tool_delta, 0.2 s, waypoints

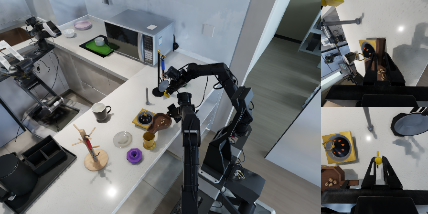R 50 830 912, -48 82 31, 60 5 80, 15. L 59 887 780, -45 72 53, 52 69 -50, 18. Camera 996, 1 73 69, 100 -1 0

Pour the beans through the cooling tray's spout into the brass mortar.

R500500500500500500485 L501499498501500500482
